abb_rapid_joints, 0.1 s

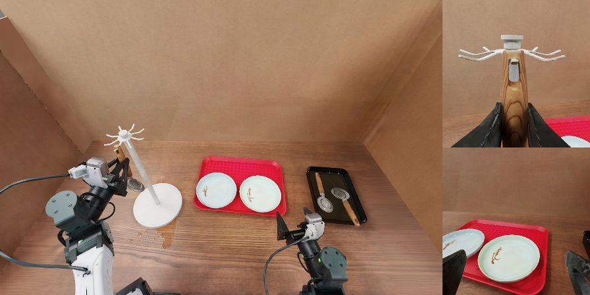R joints 1 1 0 0 -11 2, 236 -216 184, 98 19 -3, 19 -98 -4, 95. L joints 35 50 36 23 47 -7, 309 314 361, 97 -22 10, -22 -97 2, 24. Camera -54 8 808, 69 2 -72, 2 -100 -1
T_ROB_R: MoveAbsJ [1.4,1.2,-0.2,-0.5,-10.6,1.7], vmax, fine, tool0;
T_ROB_R: g_MoveTo 94.8;
T_ROB_L: MoveAbsJ [34.5,50.1,35.8,23.2,46.8,-7.3], vmax, fine, tool0;
T_ROB_L: g_MoveTo 23.9;

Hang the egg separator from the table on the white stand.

T_ROB_L: MoveAbsJ [34.2,50.4,36.0,24.7,46.2,-7.4], vmax, fine, tool0;
T_ROB_L: g_MoveTo 21.0;
